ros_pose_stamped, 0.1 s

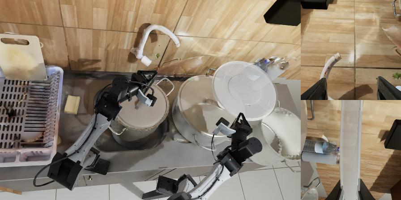R 305 -339 357, 100 -4 -9, 9 12 99, 15. L 332 75 390, 77 -63 1, -3 -6 -100, 55. Camera -188 134 1161, 47 -9 -88, 23 -95 22
right_pose: {position: {x: 0.3050, y: -0.3391, z: 0.3569}, orientation: {x: 0.500, y: 0.542, z: 0.438, w: 0.515}}
right_gripper: {position: 0.0152}
left_pose: {position: {x: 0.3318, y: 0.0747, z: 0.3902}, orientation: {x: -0.319, y: 0.625, z: -0.653, w: 0.285}}
left_gripper: {position: 0.0548}

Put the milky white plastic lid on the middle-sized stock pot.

right_pose: {position: {x: 0.2924, y: -0.4064, z: 0.3322}, orientation: {x: 0.567, y: 0.471, z: 0.400, w: 0.544}}
right_gripper: {position: 0.0000}
left_pose: {position: {x: 0.3226, y: 0.1544, z: 0.3664}, orientation: {x: -0.451, y: 0.596, z: -0.599, w: 0.288}}
left_gripper: {position: 0.0553}
